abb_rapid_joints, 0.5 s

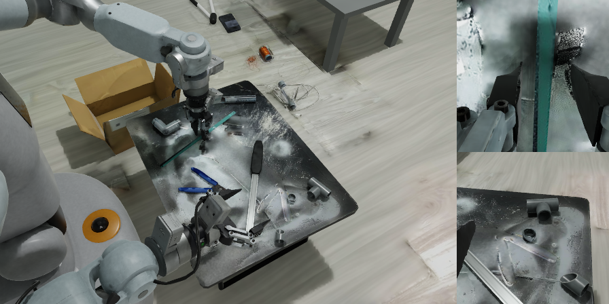R joints -98 72 31 129 15 -13 2, 420 -214 419, 96 14 -26, 14 -99 -1, 92. L joints -1 -53 50 -90 -152 20 -80, 459 141 272, 0 0 -100, 29 -96 0, 31. Camera 171 -535 1096, 31 55 -78, 87 -50 0
T_ROB_R: MoveAbsJ [-97.6,72.2,30.6,128.8,14.6,-13.1,1.9], vmax, fine, tool0;
T_ROB_R: g_MoveTo 92.2;
T_ROB_L: MoveAbsJ [-1.4,-52.6,49.8,-89.7,-151.6,19.9,-79.8], vmax, fine, tool0;
T_ROB_L: g_MoveTo 30.7;

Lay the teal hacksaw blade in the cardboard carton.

T_ROB_L: MoveAbsJ [-2.4,-52.5,51.7,-89.3,-152.1,19.5,-78.6], vmax, fine, tool0;
T_ROB_L: g_MoveTo 30.0;
